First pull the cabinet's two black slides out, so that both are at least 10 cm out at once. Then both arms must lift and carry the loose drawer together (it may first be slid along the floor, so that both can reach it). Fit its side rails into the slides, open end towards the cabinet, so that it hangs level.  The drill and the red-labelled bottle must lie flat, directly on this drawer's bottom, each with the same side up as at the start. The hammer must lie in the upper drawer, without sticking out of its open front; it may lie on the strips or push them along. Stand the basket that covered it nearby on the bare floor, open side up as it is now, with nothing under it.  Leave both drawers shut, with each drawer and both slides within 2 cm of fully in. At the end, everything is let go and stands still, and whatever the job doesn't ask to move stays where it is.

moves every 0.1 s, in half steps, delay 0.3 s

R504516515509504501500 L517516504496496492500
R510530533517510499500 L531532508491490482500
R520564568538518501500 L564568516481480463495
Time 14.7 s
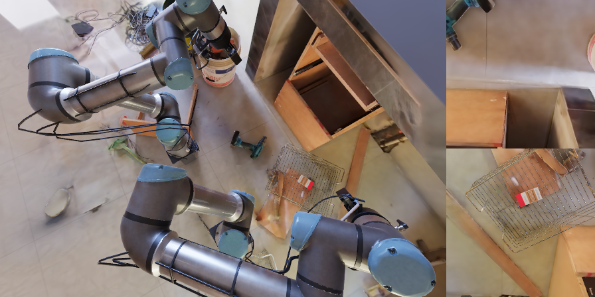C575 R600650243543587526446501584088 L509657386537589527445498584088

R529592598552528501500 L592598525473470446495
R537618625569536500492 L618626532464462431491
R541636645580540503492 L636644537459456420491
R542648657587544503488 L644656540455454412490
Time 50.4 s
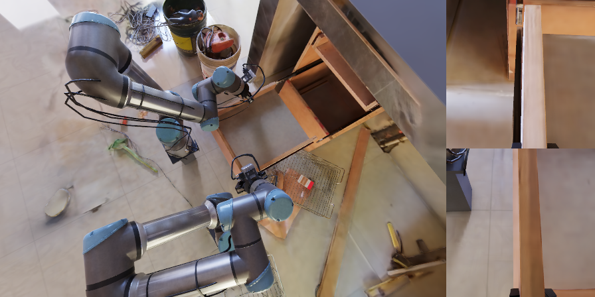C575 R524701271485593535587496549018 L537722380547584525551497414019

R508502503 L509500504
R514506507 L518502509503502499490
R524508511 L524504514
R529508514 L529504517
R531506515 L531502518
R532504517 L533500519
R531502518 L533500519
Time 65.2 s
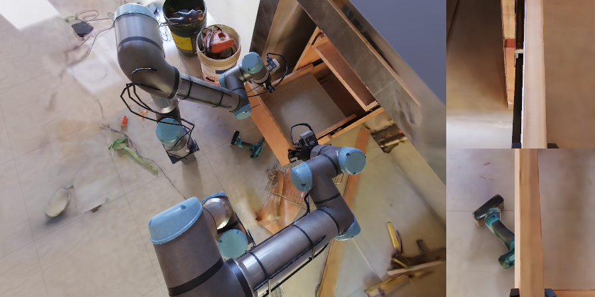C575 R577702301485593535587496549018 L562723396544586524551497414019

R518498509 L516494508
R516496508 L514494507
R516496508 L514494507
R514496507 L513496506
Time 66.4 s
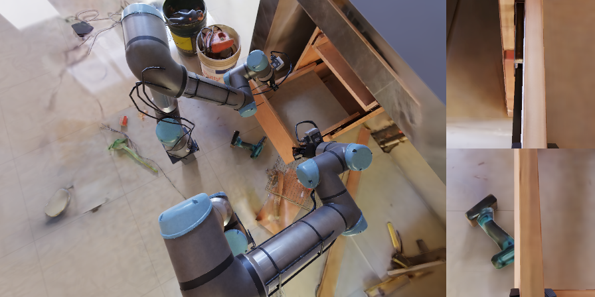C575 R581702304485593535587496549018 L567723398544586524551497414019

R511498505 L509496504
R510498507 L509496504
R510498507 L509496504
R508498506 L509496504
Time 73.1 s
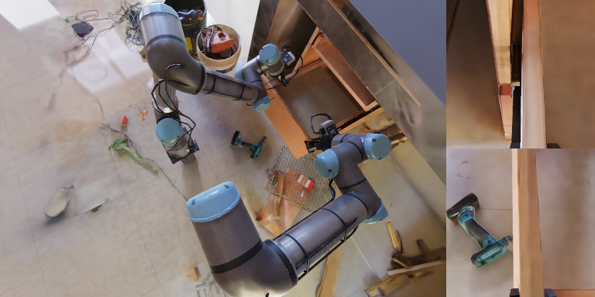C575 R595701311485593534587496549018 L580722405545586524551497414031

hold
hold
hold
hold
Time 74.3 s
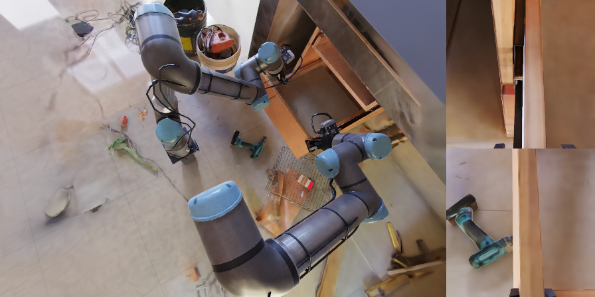C575 R597701312485593535587496549018 L577718405545586524551497414044

R526500515 L373442651492482504500
R526500515 L360460654491480506500
R526500515 L348472649491480506500
R526500515 L332486626491480506500
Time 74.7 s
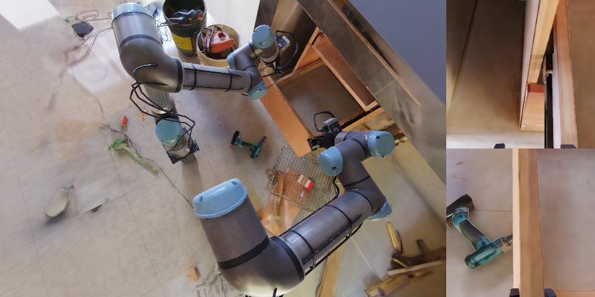C575 R599701314485593535587495549018 L567707413542587524555496416044

R526500515 L321496604489478505500
R526500515 L304510572489478505500
R526498515 L292524547489478505500
R525500517 L280534524489478505500
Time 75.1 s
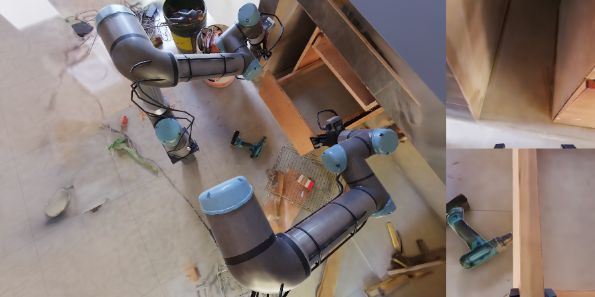C575 R602701315486593535587495549018 L549703431538589524562495421044

R526500515 L274540511491480506500
R525500517 L271544502491480506500
R525500517 L269546498490480508500
R526500515499500502514 L268548492490478508500
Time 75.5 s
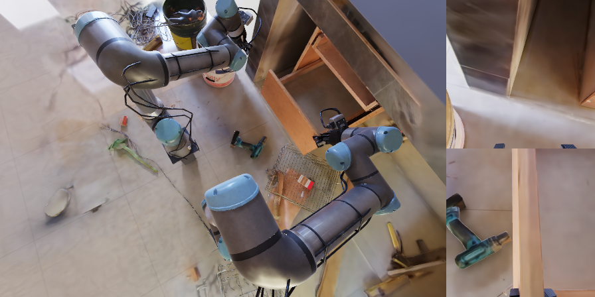C575 R606701317486593535587495549018 L524706438534591523569493428044

R500500500500500500513 L500500500500500500500
R500500500500500500513 L500500500500500500500
R493500496500500500513 L540492500
R493500493500500500510 L525494502
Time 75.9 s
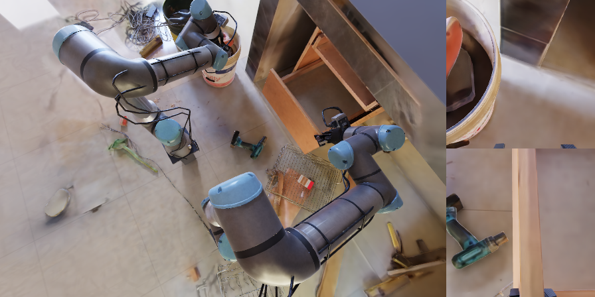C575 R608701318486593535587495549018 L497711438529593522575493434044

R493504493 L509496501
R494504494 L504498501
R497504493
R499504494
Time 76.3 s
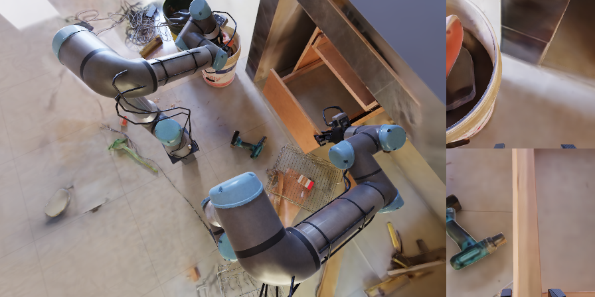C575 R608700319486593535587495549031 L499711438529593522574493433044

R501502496
hold
hold
hold
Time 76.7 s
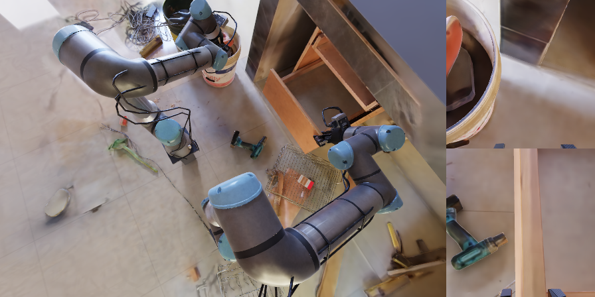C575 R607701318486593535587495549031 L500711438530593522574493433044

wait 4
R492500497 L477504499499498502500
R486500493 L454508501499496502500
R476500489 L403518498496492502500
R469502485 L360528498493488503500
R458502477 L321538494492484504500
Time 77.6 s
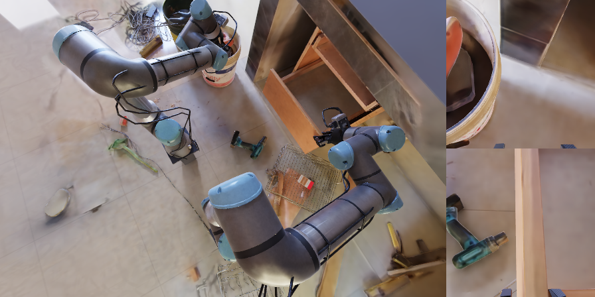C575 R607701318485593535587495549031 L499710438529593523574493433044

R447502472 L294544493489482505500
R432502462 L282552485489480505500
R420502454 L274556480489478505500
R411502450 L273564470489478505500
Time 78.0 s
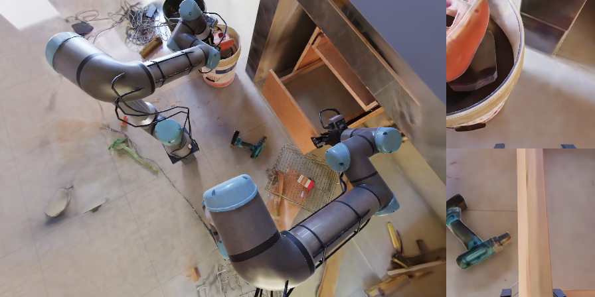C575 R604701316485593535587495549031 L485713439527594522577492437044

R404502446 L273568462491478506500
R402500445 L275574456490478508500
R401500444 L277576453490478508500
R406502447 L279580450488478507500
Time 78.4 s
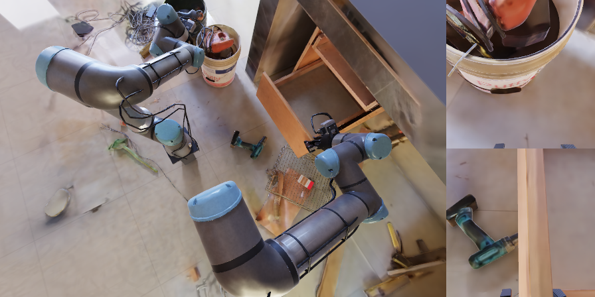C575 R595701311485593535587495549031 L458720437523595520583492444044

R412502451 L280584445489478505500
R428502460 L282586442489478505500
R442502469 L282588437489480505500
R459502478 L283590436489480505500
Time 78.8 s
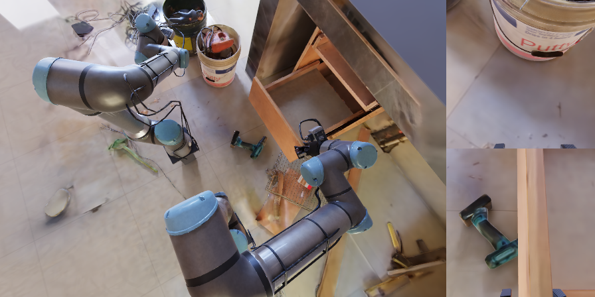C575 R583701305486593535587495549031 L431729432518597518588493453044

R476502486 L285592434489480505500
R486504493 L287594431489478505500
R491504496 L290596430489478505500
R495504497 L293600425488478507500
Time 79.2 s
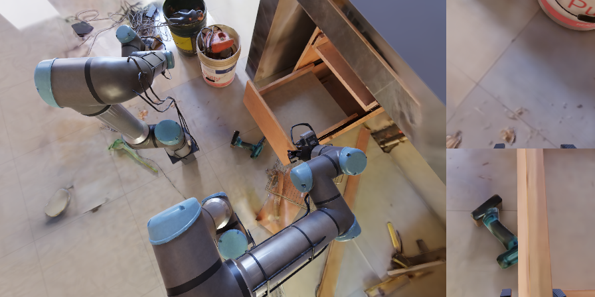C575 R576701301486593535587495549031 L404739426514598516592493461044

R497502498 L297602423488478507500
L303608417490478508500
L308612413491478506500
L316618409491478506511
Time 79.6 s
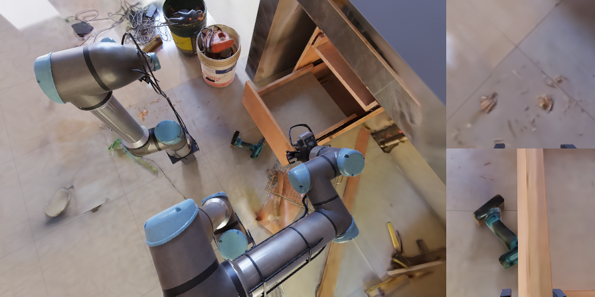C575 R575701300486593535587495549031 L379751418511599512595493470044

L322624403491478506511
L330632395489478505519
L336638389488478507519
L345644383488478507520
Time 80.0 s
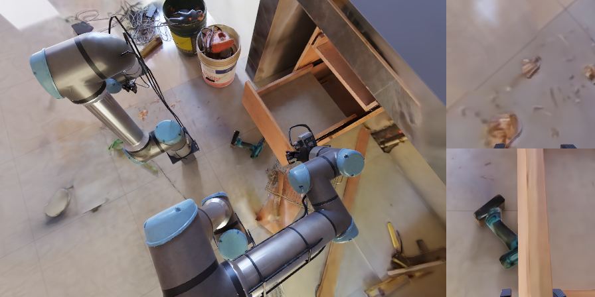C575 R575701300486593535587495549031 L355764408507599509598495479044

L351648377488478507516
L362644379491480506518
L369640382491480506515
L392618402492484504512
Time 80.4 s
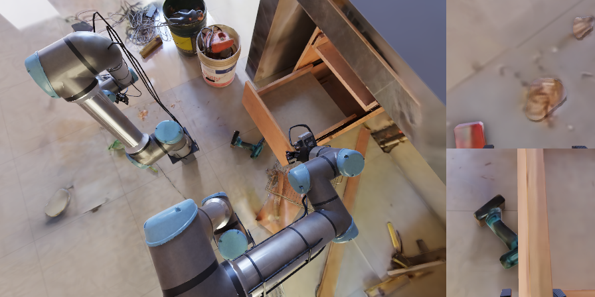C575 R575701300486593535587495549031 L337778397504600506599497487060

L414596419493488503509
L443564445496492502505
L466540465
L482522481
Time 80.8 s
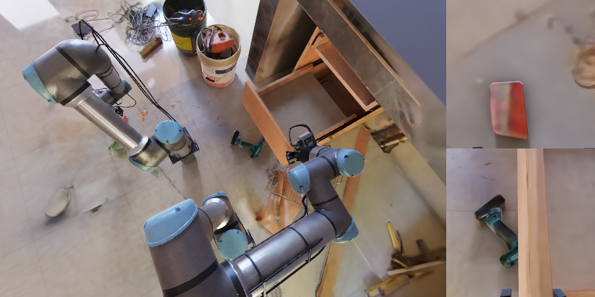C575 R575701300486593535587495549031 L319796382501600502600499496077

L492512490
L496506495
L499502497
hold
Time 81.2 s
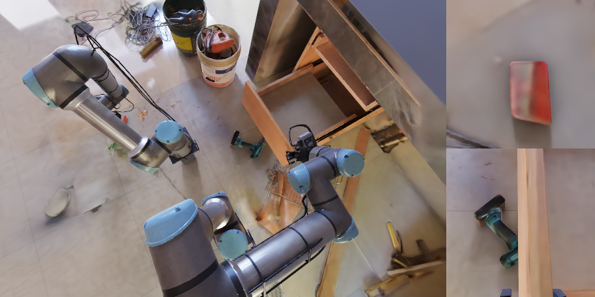C575 R575701300486593535587495549031 L314802377500600500600500499080

hold
hold
hold
R500500500500500500530 L502514511
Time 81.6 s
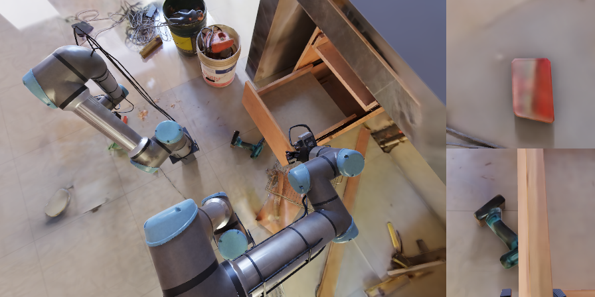C575 R575701300485593535587495549031 L313803376500600500600500499080

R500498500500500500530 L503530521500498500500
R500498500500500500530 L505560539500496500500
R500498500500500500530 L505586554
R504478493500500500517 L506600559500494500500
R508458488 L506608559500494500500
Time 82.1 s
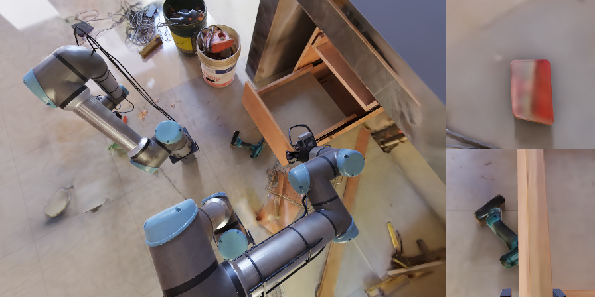C575 R575701300485593535587495549037 L314804377500600500600500499080

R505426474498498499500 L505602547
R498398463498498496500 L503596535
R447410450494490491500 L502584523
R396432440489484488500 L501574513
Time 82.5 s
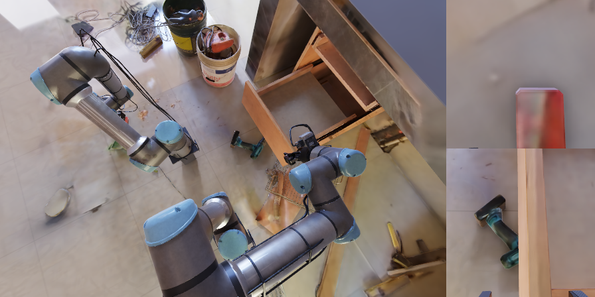C575 R575699299485593535587496549061 L314815384500600500600500502080

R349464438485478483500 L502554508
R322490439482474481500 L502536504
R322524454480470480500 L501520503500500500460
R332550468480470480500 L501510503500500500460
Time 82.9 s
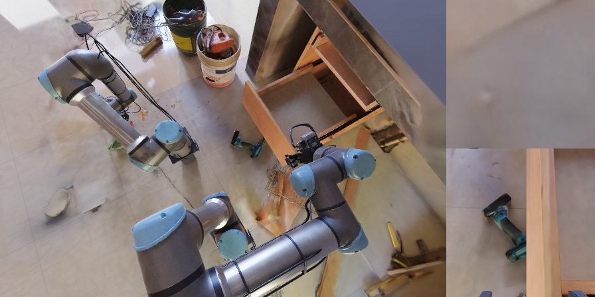C575 R570688294487594532585494552061 L315825387500600500600500503080

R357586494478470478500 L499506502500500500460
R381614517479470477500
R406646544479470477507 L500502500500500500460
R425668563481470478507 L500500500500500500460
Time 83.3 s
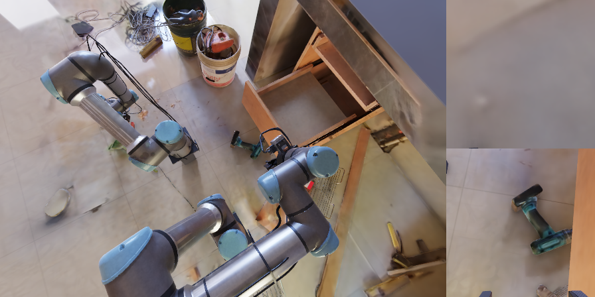C575 R549690288491597523578492562061 L315829387500600500600500503075

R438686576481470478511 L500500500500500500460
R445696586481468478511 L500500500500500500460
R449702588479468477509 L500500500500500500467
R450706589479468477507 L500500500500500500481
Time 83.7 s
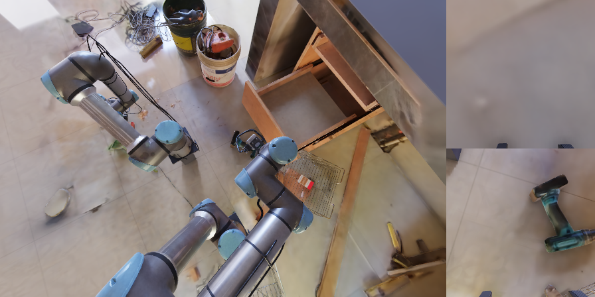C575 R537705292498599514569491572063 L315829387500600500600500503037

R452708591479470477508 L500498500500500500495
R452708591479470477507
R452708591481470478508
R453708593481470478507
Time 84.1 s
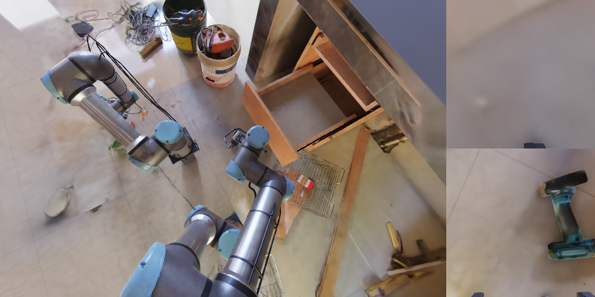C575 R532729303506600505558492581073 L315829387500600500600500503001

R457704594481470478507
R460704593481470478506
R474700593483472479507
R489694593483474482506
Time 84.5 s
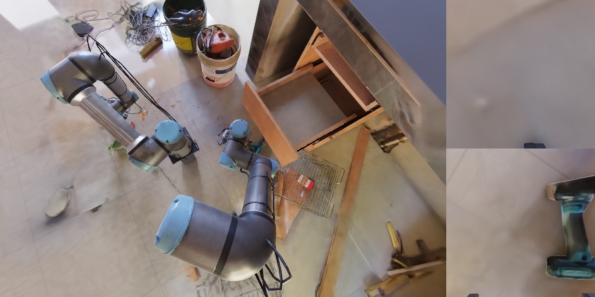C575 R526754314515599498546495588080 L315829387500600500600500503001

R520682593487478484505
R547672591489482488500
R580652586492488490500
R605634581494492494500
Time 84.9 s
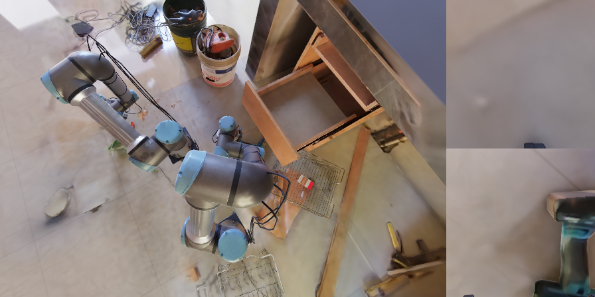C575 R523778326524597493535498593086 L315829387500600500600500503001

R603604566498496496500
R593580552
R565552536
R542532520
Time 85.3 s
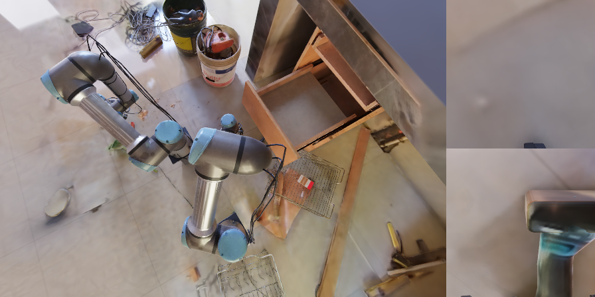C575 R531796337529595490530501595088 L315829387500600500600500503001

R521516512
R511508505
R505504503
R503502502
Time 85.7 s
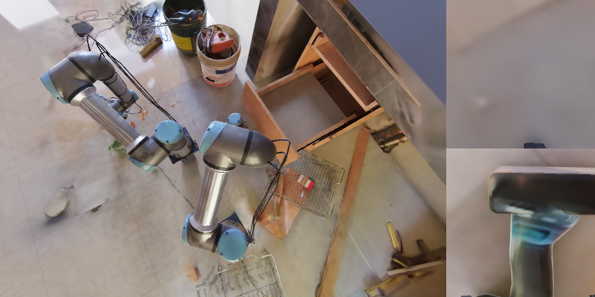C575 R540804342530595490529501596088 L315829387500600500600500503001

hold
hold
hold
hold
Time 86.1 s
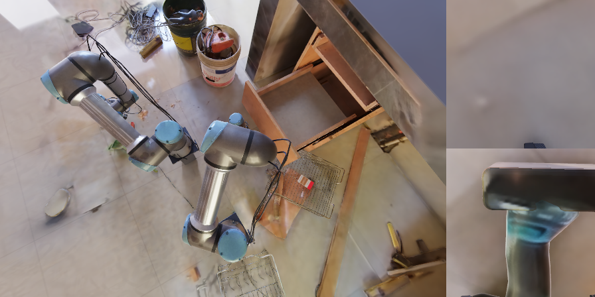C575 R541805342530595490529501596088 L315829387500600500600500503001

hold
R503520499 L500478500500498500518
R507540500 L500454500500496500518
R513570499 L511426488500492500540
R519592501 L518404476500490500540
R520598499 L540408447500490500540
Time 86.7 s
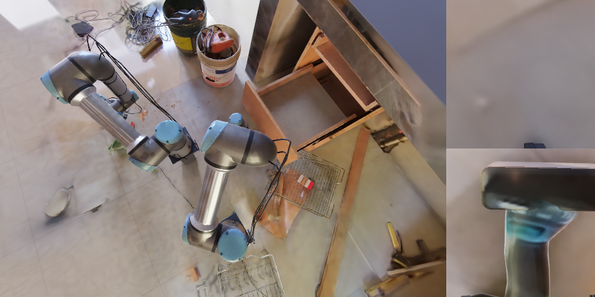C575 R541805342530595491529500596088 L315828387500600500600500503001

R521596497 L559416422500488500540
R522586495 L573430400500488500540
R521576494 L584438388500488500533
R515554496 L578450396500490500533
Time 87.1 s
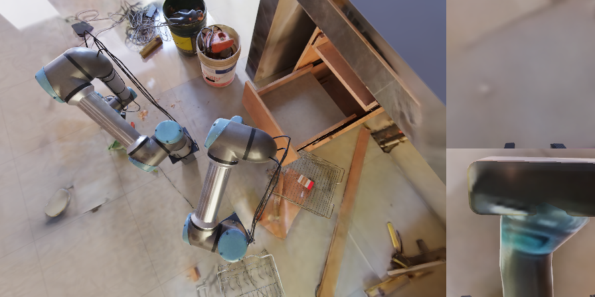C575 R543815342530595491529500596088 L317819385500600500600500506035

R509534497 L569458407500490500524
R507520497500498500460 L548472436500494500515
R503510499500498500460 L530482458500496500508
R503504499500498500460 L517490478
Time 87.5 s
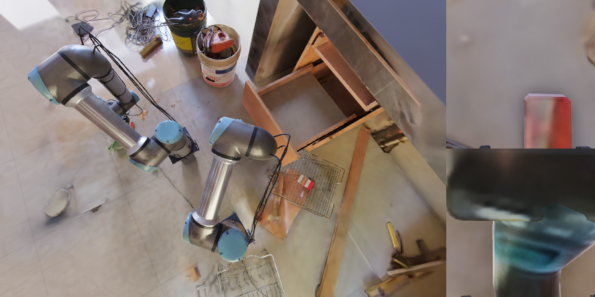C575 R545824342530595491529500596088 L326811372500600500599500511069

L508494488
R500500500499500502460 L503496495
R499502497499500502460 L502498497
R499502497499500502460
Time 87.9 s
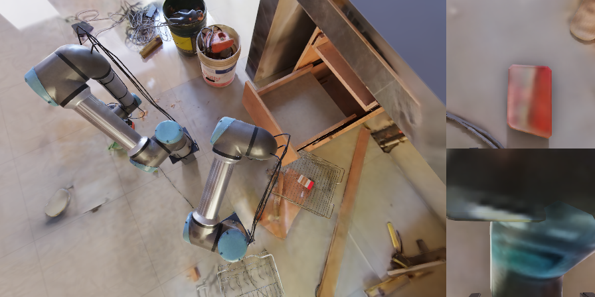C575 R546826342530595491528500596073 L331809366500600500599500513080

R499502497499500502460
hold
hold
hold
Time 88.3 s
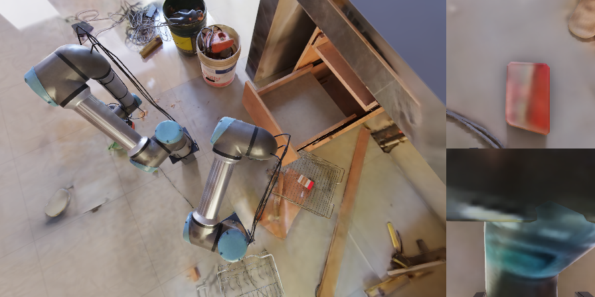C575 R546826342530595491528500596069 L331808366500600500599500513080

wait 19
R495486497 L497518512
R491472496 L495536526
R484458494 L491564547500502500500
R479444496 L488586562
R466434487501496498490 L490594556
R453430476 L492596545
R433422456501490498490 L495588530
R417416440500484500490 L498580518
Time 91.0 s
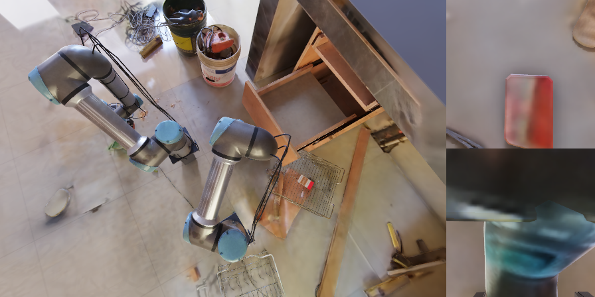C575 R544822341529595490528501596069 L331815370500600500599500513080

R402410428500482500490 L499558509
R394406420501478498490 L499538504
R393400419503478499490 L498522503500502500460
R397394420503478499490 L499510502500502500460
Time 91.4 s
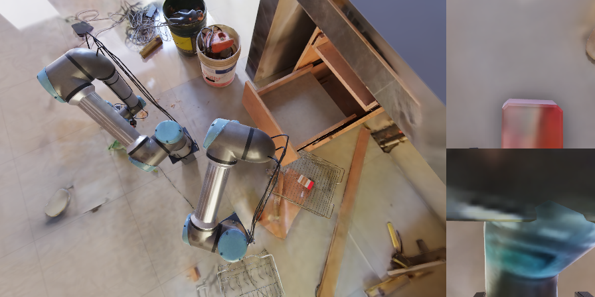C575 R537814336530595491524501597069 L330826374500600500599500512080

R410386426503476499490 L499504502500502500460
R420380433501476498490
R436368441500476500490 L499496502500500500460
R447358446500476500490 L500496500500500500460
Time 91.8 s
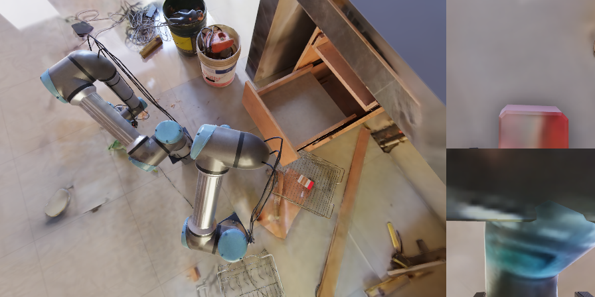C575 R525803326530595494516501599069 L330830375500600500599500512075

R463346454500476500490 L500496500500500500460
R476336460500476500490 L500496500500500500460
R489326469500476500490 L500496500500500500460
R500318474500474500490 L500496500
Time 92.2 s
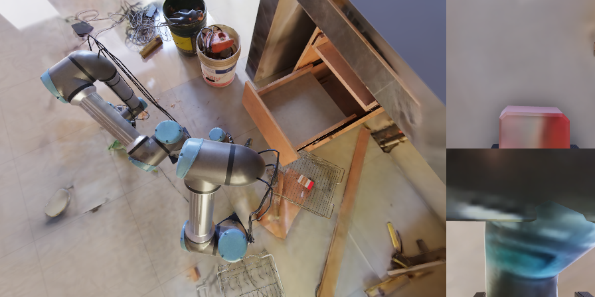C575 R516787319531595497505501600069 L330830375500600500599500511048

R509314479500474500490 L500474500
R515310481500474500490 L501454503
R518308483502476501490 L502426504
R520308484502476501490 L504406505
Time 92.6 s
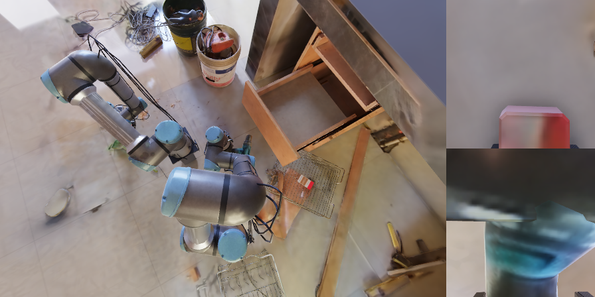C575 R515767315531595501495501600069 L330830375500600500599500511048

R520304487503476499490 L504404505
R520304487503474499490 L504406505
R520304487501474498490 L502432504
R520304487500474500490 L502456501
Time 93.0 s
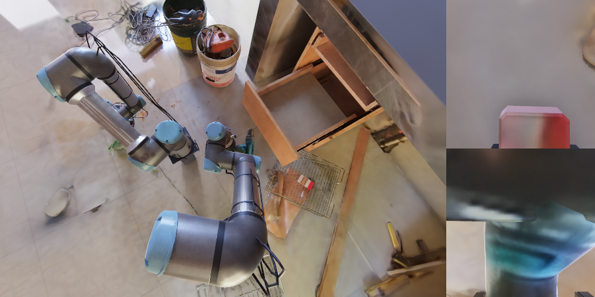C575 R517745313531595504484501599069 L330822375500600500599500511048

R520304487500476500490 L502476501
R520306487500476500490 L500488500
R519320486502478501490 L500496500
R516334487503480499490
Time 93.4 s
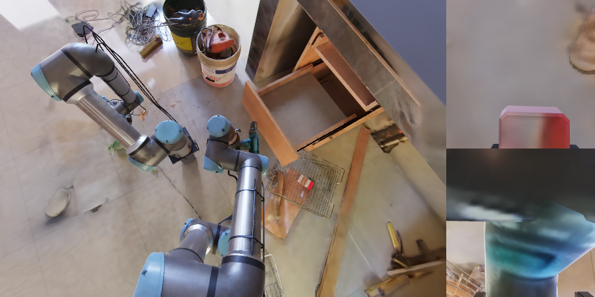C575 R519722312530595507474501597069 L330813376500600500599500511048

R512364489503484499490
R511392491503486499490
R507426493500490500490
R503454495
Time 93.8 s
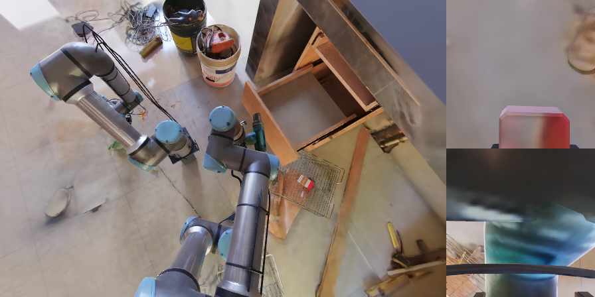C575 R522701311529595510465501594069 L330812376500600500599500511048

R502472497
R499484497
R498490499
R498492499
